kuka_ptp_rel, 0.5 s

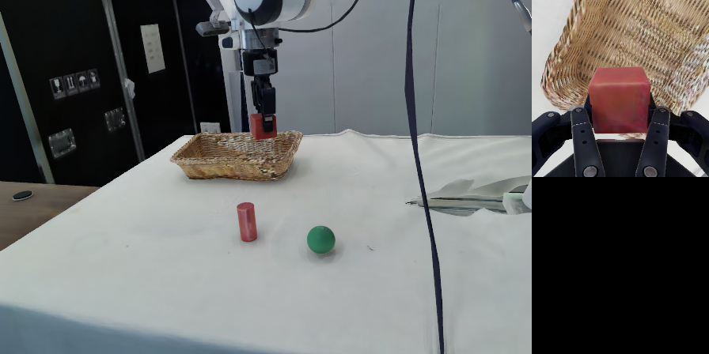R joints -13 21 -6 -121 5 142 -53, 552 -187 114, 1 1 -100, 49 -87 -1, 51. Camera 268 663 352, 30 -87 -38, -95 -29 -9

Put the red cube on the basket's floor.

PTP_REL {A1 0.26, A2 5.29, A3 0.02, A4 1.63, A5 1.06, A6 3.63, A7 1.62}
GRIP(10.5)
